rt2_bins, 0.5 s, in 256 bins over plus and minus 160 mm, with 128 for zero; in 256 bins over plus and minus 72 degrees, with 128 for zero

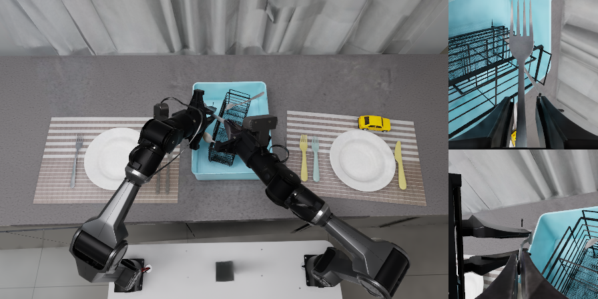R 343 -9 250, 82 47 -33, 31 -85 -43, 2. L 398 32 210, 60 -47 -65, 69 -12 72, 18. Camera -4 24 958, 37 -3 -93, -3 -100 2

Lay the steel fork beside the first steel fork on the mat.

0 128 127 128 128 128 128 255 127 128 128 128 128 128 255
